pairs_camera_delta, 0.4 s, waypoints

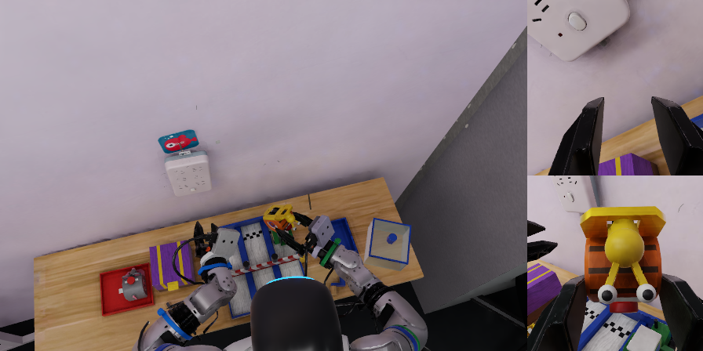R 53 112 1044, -81 -51 30, 59 -65 48, 50. L -137 121 1040, -29 -71 64, 81 18 56, 35. Camera 1159, -1 -44 -90

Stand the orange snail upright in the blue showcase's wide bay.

R: position x=+13 y=-3 z=+5 rotation rx=+9.0 ry=+5.4 rz=-7.3 grip=-42 | L: position x=-38 y=+27 z=+9 rotation rx=-1.6 ry=+5.9 rz=-11.8 grip=-2
